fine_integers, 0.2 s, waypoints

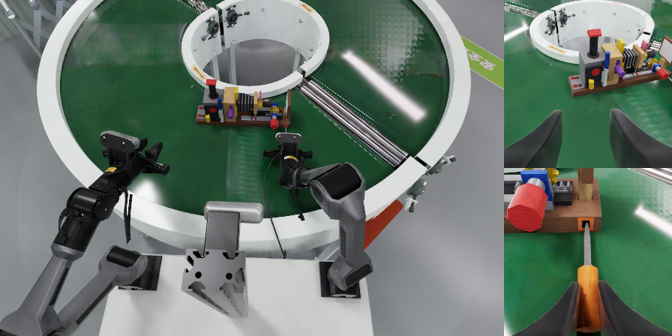R 436 -143 20, 86 0 -51, 0 -100 1, 15. L 253 225 279, 89 -25 -39, -27 -96 1, 37. Camera -145 -39 921, 47 1 -88, 4 -100 1
43621,-14328,2030,27219,32,15592,1538,25345,22505,27911,24689,-3269,16393,3686

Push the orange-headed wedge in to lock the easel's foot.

44299,-14240,2020,27140,49,15701,0,25356,22508,27912,24689,-3273,16401,3772
